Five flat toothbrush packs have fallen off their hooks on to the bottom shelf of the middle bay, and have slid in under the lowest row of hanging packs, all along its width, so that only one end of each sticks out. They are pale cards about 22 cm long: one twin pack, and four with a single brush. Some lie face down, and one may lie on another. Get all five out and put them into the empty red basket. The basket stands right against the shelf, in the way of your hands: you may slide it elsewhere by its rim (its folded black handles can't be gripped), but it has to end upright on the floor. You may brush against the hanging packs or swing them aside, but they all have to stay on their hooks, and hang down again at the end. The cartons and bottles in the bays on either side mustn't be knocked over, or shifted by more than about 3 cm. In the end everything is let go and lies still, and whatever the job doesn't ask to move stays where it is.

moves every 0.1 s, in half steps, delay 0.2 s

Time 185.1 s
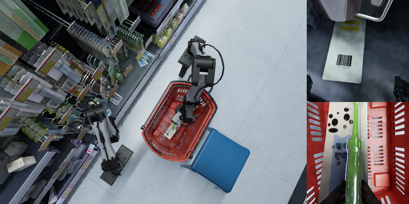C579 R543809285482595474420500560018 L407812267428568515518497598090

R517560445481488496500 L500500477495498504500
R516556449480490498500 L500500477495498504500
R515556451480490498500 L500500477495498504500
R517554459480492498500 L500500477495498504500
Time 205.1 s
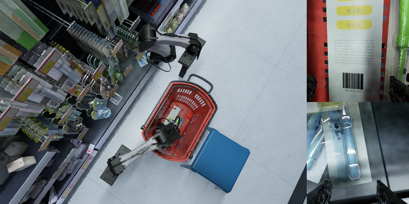C579 R498816402455576547568496573050 L524853272506593536584514448080

R493496500 L504510493
R495496501 L504510493
R493496500 L504510493
R494496499 L504510493
R494496499 L504510493
R496496500 L503510495
R497498498 L500508496
R497498498 L501504498
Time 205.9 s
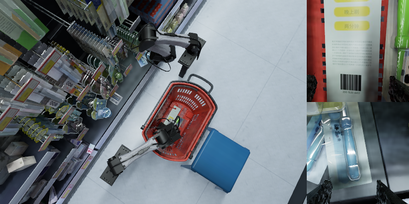C579 R498815402455576547568496573050 L525854272507593536585514448080

R497498498
R497498498
R497498498
R497498498
R497498498
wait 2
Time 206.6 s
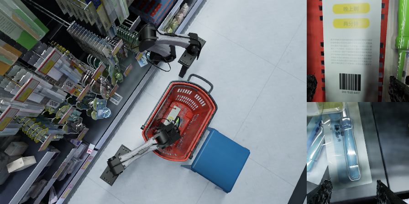C579 R498815402455576547568496573050 L524855271506593535585514448080

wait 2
R496504502500500500495
R491506507500500500495
R490508506
R485512510
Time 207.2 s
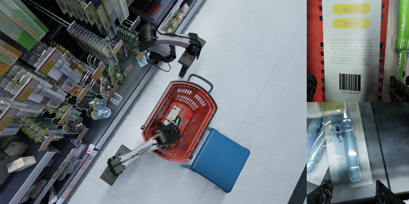C579 R498815402454576547568496573047 L524855272507593536585514448080

R483514509
R484516507
R488520505
R490522506498494496500
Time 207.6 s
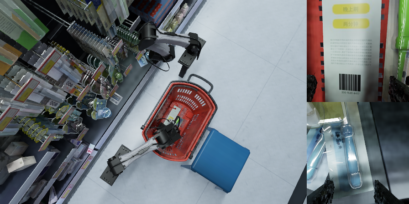C579 R496815403454575548569497572046 L524855272507593536585514448080

R494524506498494496500
R498528503497494493500
R497532498494494494500
R498534496494494494500
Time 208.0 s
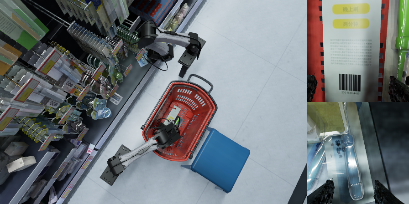C579 R493815405453573549569497572046 L524855272507593536585514448080

R505540496493494491500
R511544497494494490500
R512544495494494490500
R514546497494494490500
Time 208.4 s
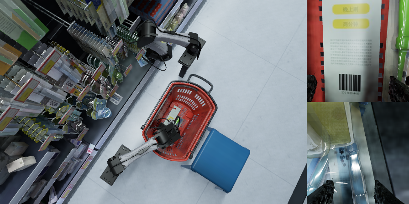C579 R490816406451572549569498572046 L524855272507593536585514448080

R512546495493494491500
R513544494493494491500
R513544494493496491500
R511542493492496493500
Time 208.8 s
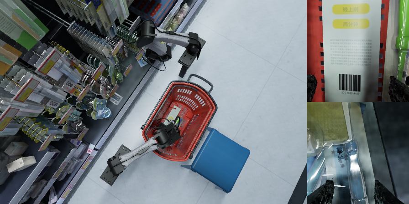C579 R489819407452572549569497573046 L524855272507593536585514448080

R512542491492496493500
R517544491492496493500
R517546491492496493500
R514544492494496494500
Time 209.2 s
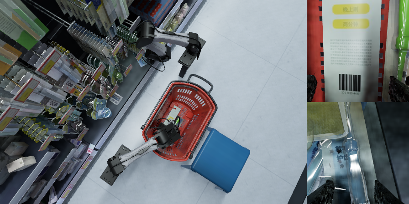C579 R489821407452573549569496573046 L524855272507593536585514448080

R500500500500500500500
R500500500
hold
hold
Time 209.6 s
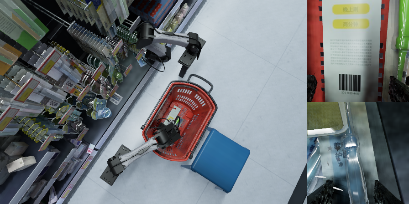C579 R489823407452572549569497573046 L525855272507593536585514448080

R503504499500500500495
R503504499500500500495
R503504499500500500492
R503504499498500499492
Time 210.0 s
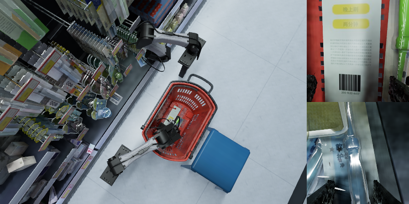C579 R489822407452572549569497572042 L525855272507593536585514448080

R503504499498500499492
R501504498498500499492
R501504498498498499492
R501504498498498499492
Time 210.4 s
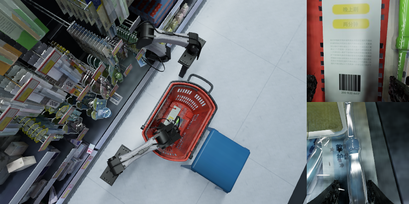C579 R489822407452572550569496572031 L525855272507593536585514448080

R501504498498498499492
R501504498498500499492
R501504498498500499492
R501504498498500499495
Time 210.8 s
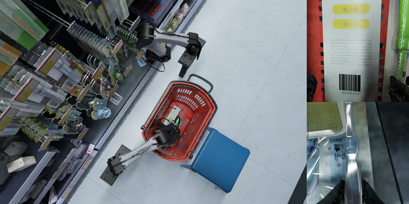C579 R489822407452572550569496572021 L525855272507593536585514448080

R502504497498498499492
R502504497498498499495
R502504497498498499495
R502504497498498499506
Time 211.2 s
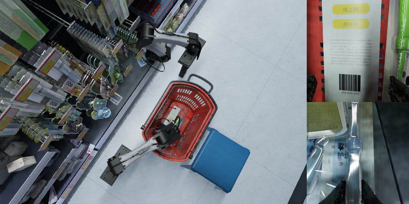C579 R489822407452572550569496572019 L525855272507593536585514448080

R502504497
R502504497
R502504497
R502504497
R502504497
R501504498
R501504498
R501504498
R501504498
R501504498
R501504498
R501504498
R501504498
R501504498
R502504497
R502504497
R502504497
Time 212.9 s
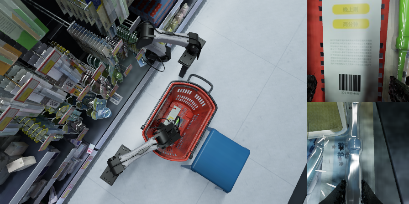C579 R488822407452572549569496573019 L525855272507593536585514448080

R501504498
R503504499
R501504498
R504504498
R504504498
R504504498
R504504498
R509490489495500492500 L500476500
R514476480489502487500 L500450500
R530472457488502481500 L501412498
R539472439488506481500 L512372507
R547478425491506480500 L529342517509494493500
R559480428492510479500 L533330519509490493500
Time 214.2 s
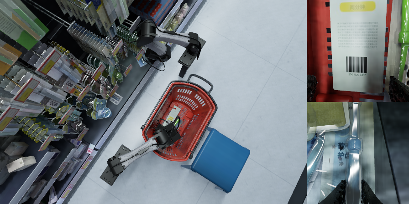C579 R491820404456577546568495574019 L521850269505594533584514448080

R565474441494514478500 L514332511508486495500
R569472446498516480500 L492340502506482501500
R572468450501514479500 L472346500506476506500
R571464451501514479500 L465348500506472506500
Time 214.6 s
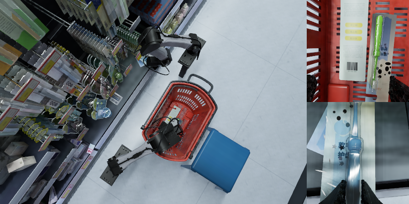C579 R497817389461584538564495577018 L528826271512592536587508451080

R570456456502512480500 L456346504509470505500
R569452458502510480500 L449348504510468506500
R571448459502504480500 L435350508512464507500
R572446461504502481500 L425354509512462507500
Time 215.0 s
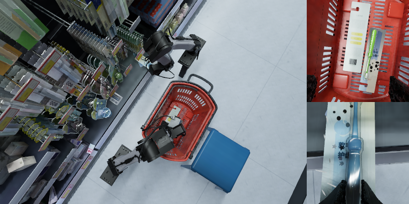C579 R503812377467588534563494578018 L528802272513591539592504461080

R565436464507496484500 L401366513514460508500
R559428463508492486500 L383376521514458508500
R549414461510484492500 L356404531514454511500
R545406464510478494500 L338426541514452511500
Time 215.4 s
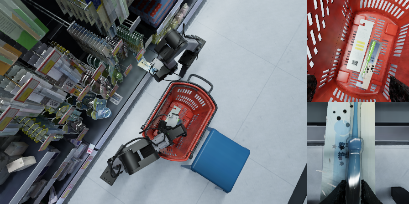C579 R510804365469591529557493582018 L524780273512589545597500475080

R541398466514472497500 L327458544516452512500
R538394464515466502500 L328480542516454512500
R533394459516462505500 L338506541517456510495
R527394455515456509500 L352518545521458508495
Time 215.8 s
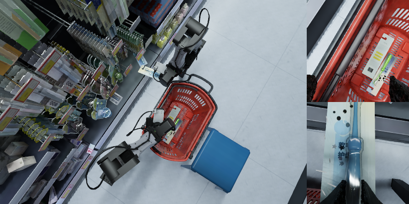C579 R514790354464591521542496591018 L503770280501587550600500499080

R526402457515456514500 L372530547524462503494
R528408454512454514500 L387538549526466504500
R532416442509450517500 L396550545525468505495
R529420443508452518500 L402552544524470507500
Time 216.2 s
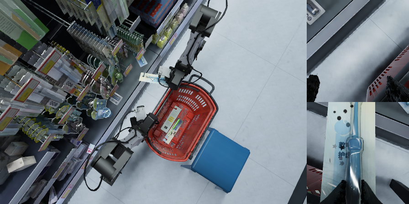C579 R519777342458590510519498598018 L479777284487586550597502523073

R530426438507452520500 L403550549526468506494
R529430431502452520500 L405550555528468507500
R532438423499452521500 L405552562529464510495
R533442417495452520500 L408552569528462512500
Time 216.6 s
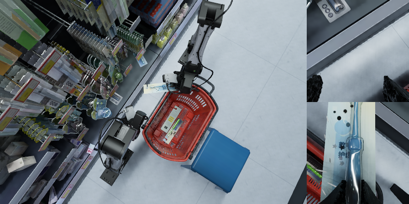C579 R526768329454589496491499600018 L463791287477584549592502540067

R534450408493452519500 L420542587531462514500
R534458399491450518500 L427534596533460515500
R535480390490450513500 L436524592528460516500
R538496381489448510500 L442522582522456518500
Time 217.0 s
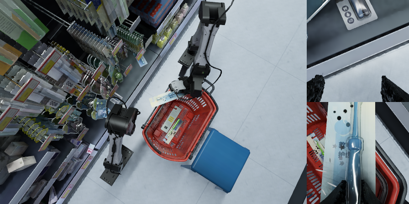C579 R534763316454587482464500593018 L451805294466581548583502556063

R539528379490448501500 L449518570517456519500
R541550373491448495500 L451520550508456521500
R537576380494452490500 L453522524498458522500
R532590384494456487500 L455522508494460522500
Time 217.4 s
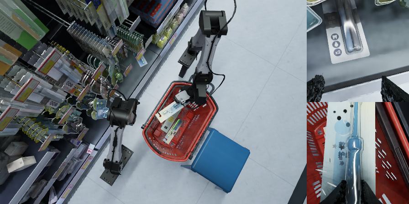C579 R540769302459587472441499581018 L447811312455573552572495569063

R525596396492460486500 L460516497492466521500
R518598404492466486500 L463514492491470523500
R509592415492472490500 L466508480490478520500
R507588422491476492500 L467502473490482517500
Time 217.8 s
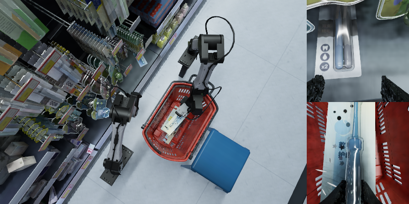C579 R546788291474592470425500566018 L445815320446570547561494579063

R505580433490480494500 L470496468490488517500
R501578443491484495500 L474494473491490515500
R499572451490490497500 L476492478493492516500
R499570455489492498500 L475492480494492515500
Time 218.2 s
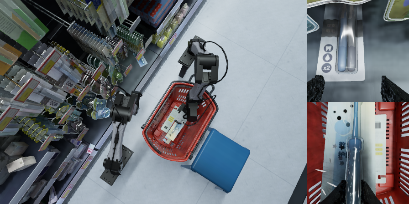C579 R547807284483594470418504557018 L443816320442570543557496582063

R496564463491496499500 L476492481495492516500
R494562466490498501500 L478492482494492515500
R495558474490500501500 L478492482494492515500
R498558480490502501500 L476492481494492515500
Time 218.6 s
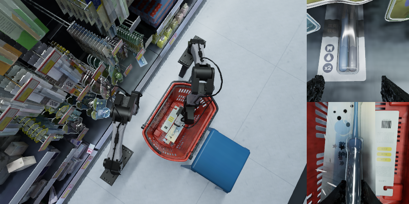C579 R548820282486594469415505553018 L443816320442569543556497582063

R501558487492502502500 L476492481494494515500
R503558490492502502500 L477492480494494515500
R508558491490502501500 L477492480494494515500
R510558492490502501500 L477492480494494515500
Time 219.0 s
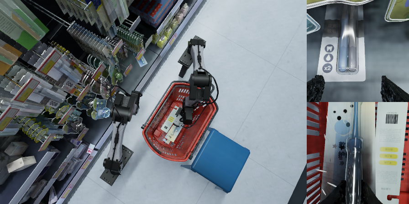C579 R548832283487594469415505553018 L443816320442569542556497583063

R510558492490502501500 L477494480494494515500
R511556490490504501500 L478494478494494515500
R512548488490504501500 L478492478494494515500
R514544497495504501500 L477492480494494515500
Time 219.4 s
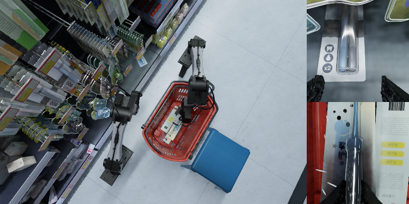C579 R548843286487594469415505553018 L443816320442569542556497583063

R513538501 L476494478494494515500
R512532503 L477494480494494515500
R511522502497502501527 L478492478494494515500
R508514502499502502527 L478492478494494515500
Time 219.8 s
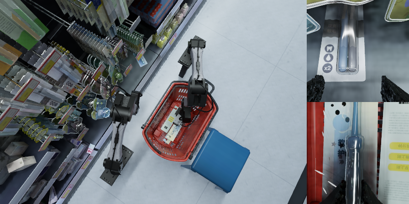C579 R550849285487593466415507552018 L443816320442569542556497583063

R505508499499504502515 L478494478494494515500
R502502492 L477492480494494515500
R503500490 L477492480494494515500
R503500490 L477492480494494515500
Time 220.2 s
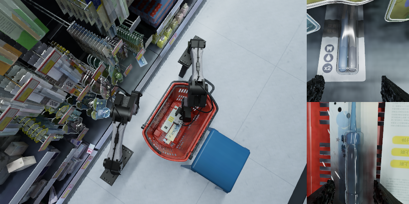C579 R550851287487593467415507552044 L443816320442569542556497583063

R503500490 L477492480494494515500
R503500490 L478494478494494515500
R502500492 L480494479494494515500
R500502493 L484496484494496510500
R497502498 L486498485495496509500
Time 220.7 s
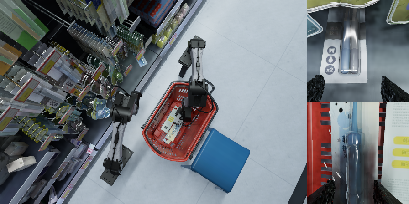C579 R551851286487593466415507552044 L442816319440568542555498583063

R496502500 L489498487496496507500
R495502501 L489498487496498507500
R495502501 L488498488496496507500
R495502501 L490498489496496507500
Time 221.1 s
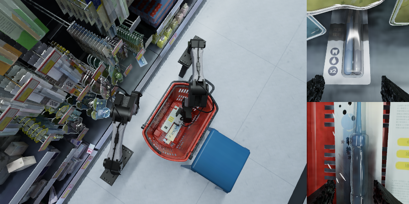C579 R551851285487593466415508553044 L442815319439568541555499584063

R495502501 L491498488496498507500
R495502501 L492498490497498505500
R495502501 L491496492497498505500
R496502500 L492498490497498505500
L492498490497498505500
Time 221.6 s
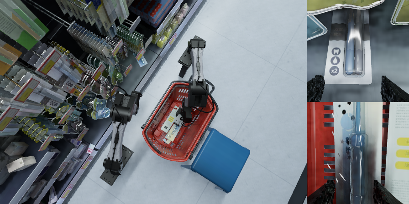C579 R551851285487593466416508553044 L442816319438568540555500584063

L492496490497498505500
L492498490497498505500
L492498490497498505500
L492496490497498505500
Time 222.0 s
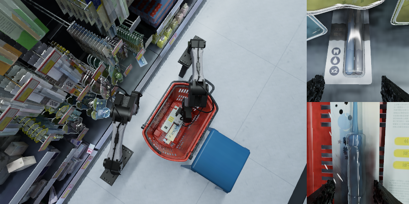C579 R551851286486593466416507554044 L442816319438568540555500584063

L493496491497498505500
L493498491497498505500
L492498490497498505500
L492496490497498505500
L492496490497498505500
L492498490497498505500
L492496490497498505500
L490500494497498505500
L485504498497498505500
L484506500497498505500
L482508503499498506500
L480506507
L482504508
L481502512
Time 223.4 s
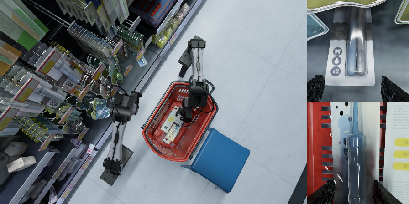C579 R551851285486593466416507554044 L440817318438568539554501584063

L482502515
L484502516
L484502519
L484504519
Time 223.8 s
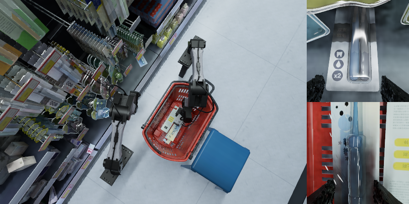C579 R551851285486593466416507554044 L438819318437568538554503584063

L486502520
L486504520
L488506521
L490506520
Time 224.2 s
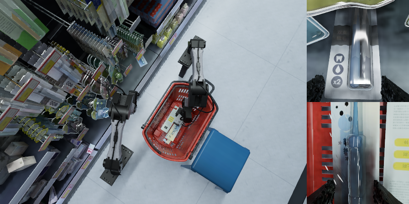C579 R551851285486593466416507554044 L436820319436567537554504584063

L490506517
L490508517
L491508518503504499500
L493510519
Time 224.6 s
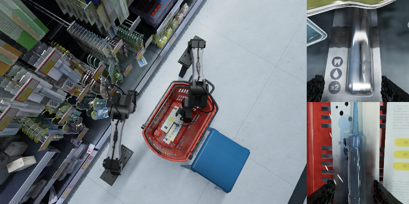C579 R551851285486593466416507554044 L435822320436567537553504584063

L496510519
L497510517
L498512515
L499516513
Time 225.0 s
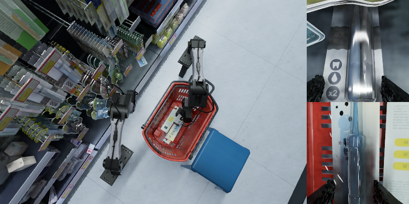C579 R551851285486593466416507554044 L434824321436567537554505584063

L500500500500500500500
L500500500500500500500
hold
hold
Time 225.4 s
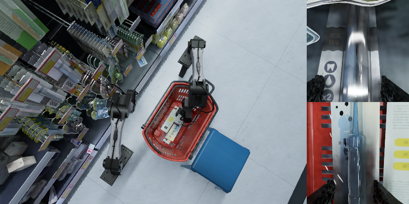C579 R551851285486593466416507554044 L434825323436566538554503584063

L500498500500500500495
L500498500500500500495
L500498500500500500492
L500498500500500500492
L501498498500500500492
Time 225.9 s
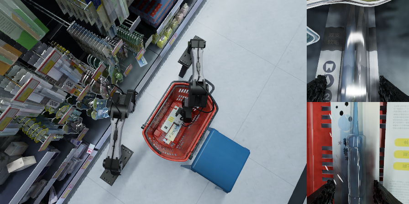C579 R551851285486593466416507554044 L434825323436566538554503584058

L501498498500500500492
L501500498500500500492
L498500499498500499492
L498500499498500499492
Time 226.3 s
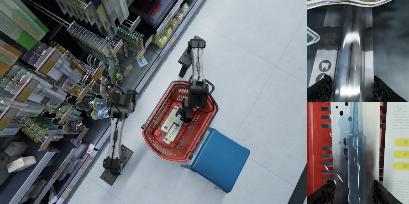C579 R551851285486593466416507554044 L434825323436566539554503584046

L501500498498500499492
L501500498498500499495
L501500498498500499506
hold
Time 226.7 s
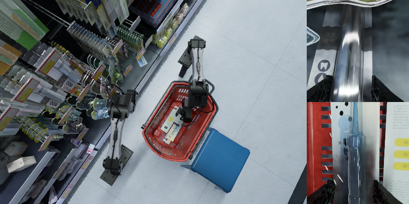C579 R551851285486593466416507554044 L434825323436566539554503584043

hold
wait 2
L500498500501500498514
L500498500501500498510
L500498500500500500505
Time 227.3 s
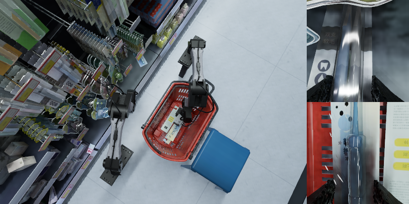C579 R551851285486593466416507554044 L434825323436566539554503584045

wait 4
L495496501501502498500
L490494501504504498500
L487494502504504498500
L488496500
